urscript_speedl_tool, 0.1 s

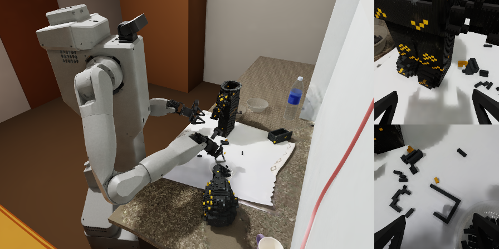R 159 862 1016, 51 68 52, 66 8 -75, 82. L 107 842 1302, 92 38 -6, -7 2 -100, 89. Camera 964, 0 56 83, 100 0 0

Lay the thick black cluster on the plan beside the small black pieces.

speedl(in_tool([0.035, -0.006, 0.055, 0.23, 0.03, -0.16]), a=5) # right
rq_move(32) # right
speedl(in_tool([0.000, 0.000, 0.000, 0.00, 0.00, 0.00]), a=5) # left
rq_move(2) # left
